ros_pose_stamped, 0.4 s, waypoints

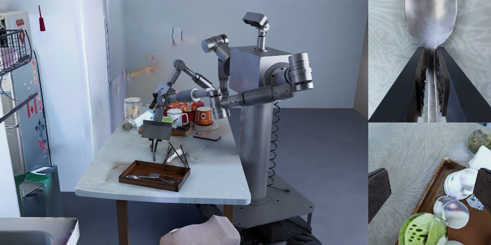R 372 -440 154, 56 0 -83, 1 -100 0, 78. L 445 -198 16, 8 -24 -97, -95 26 -14, 8. Camera 936 1614 847, -32 -88 -34, -94 34 0
right_pose: {position: {x: 0.3720, y: -0.4402, z: 0.1541}, orientation: {x: -0.955, y: -0.006, z: -0.296, w: 0.001}}
right_gripper: {position: 0.0779}
left_pose: {position: {x: 0.4452, y: -0.1984, z: 0.0156}, orientation: {x: 0.595, y: -0.794, z: 0.122, w: 0.042}}
left_gripper: {position: 0.0083}

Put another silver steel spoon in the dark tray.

left_pose: {position: {x: 0.4450, y: -0.1982, z: 0.0198}, orientation: {x: 0.594, y: -0.794, z: 0.122, w: 0.042}}
left_gripper: {position: 0.0016}
